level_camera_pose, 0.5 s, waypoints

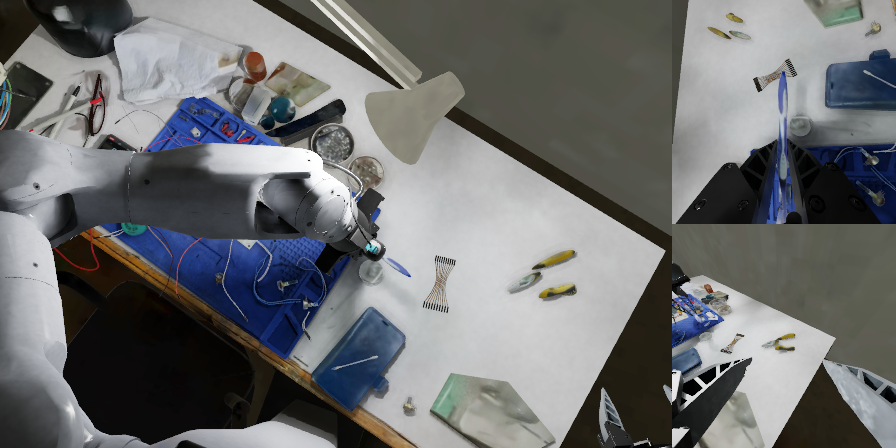R 400 755 -40, -3 58 82, 100 0 4, 82. L 50 867 189, 39 92 -4, -58 21 -79, 11. Camera 965, 0 97 25, 100 0 0
R600689240497558582600500504082 L512717297539592496442521421011

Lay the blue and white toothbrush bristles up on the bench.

L526709302573568496448552432000
